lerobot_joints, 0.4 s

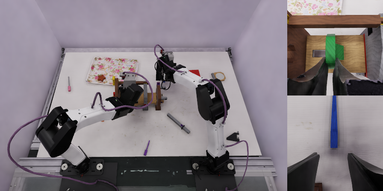R joints 27 122 91 -20 19 22, 488 -104 66, 69 -3 -73, -4 -100 0, 47. L joints -47 88 53 -5 -39 -29, 336 90 122, 86 1 -50, 2 -100 1, 14. Camera -189 24 952, 53 -1 -85, 0 -100 0
{"right_j1.pos": 27.4, "right_j2.pos": 121.8, "right_j3.pos": 91.2, "right_j4.pos": -20.4, "right_j5.pos": 18.9, "right_j6.pos": 22.5, "right_grip.pos": 55, "left_j1.pos": -46.5, "left_j2.pos": 88.2, "left_j3.pos": 52.6, "left_j4.pos": -5.3, "left_j5.pos": -39.4, "left_j6.pos": -29.0, "left_grip.pos": 16}

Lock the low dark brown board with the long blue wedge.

{"right_j1.pos": 26.2, "right_j2.pos": 126.9, "right_j3.pos": 93.1, "right_j4.pos": -17.1, "right_j5.pos": 17.7, "right_j6.pos": 21.7, "right_grip.pos": 36, "left_j1.pos": -46.5, "left_j2.pos": 88.2, "left_j3.pos": 52.6, "left_j4.pos": -5.3, "left_j5.pos": -39.4, "left_j6.pos": -29.0, "left_grip.pos": 0}
